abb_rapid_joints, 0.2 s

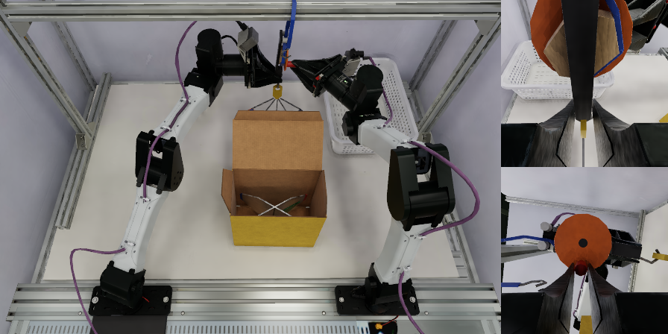R joints 8 109 73 44 -34 92, 510 -111 325, 74 67 12, 12 5 -99, 14. L joints -21 153 147 12 71 -9, 538 -68 262, -2 -100 3, -100 2 5, 18. Camera -167 1 954, 51 1 -86, 0 -100 -1
T_ROB_R: MoveAbsJ [7.8,108.5,73.3,43.7,-33.9,91.7], vmax, fine, tool0;
T_ROB_R: g_MoveTo 14.2;
T_ROB_L: MoveAbsJ [-21.0,152.8,147.5,12.0,70.8,-8.8], vmax, fine, tool0;
T_ROB_L: g_MoveTo 18.0;

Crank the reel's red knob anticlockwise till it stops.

T_ROB_R: MoveAbsJ [7.9,116.8,77.3,43.8,-38.0,90.2], vmax, fine, tool0;
T_ROB_R: g_MoveTo 0.0;
T_ROB_L: MoveAbsJ [-20.0,148.7,140.4,17.5,67.6,-9.5], vmax, fine, tool0;
T_ROB_L: g_MoveTo 0.0;
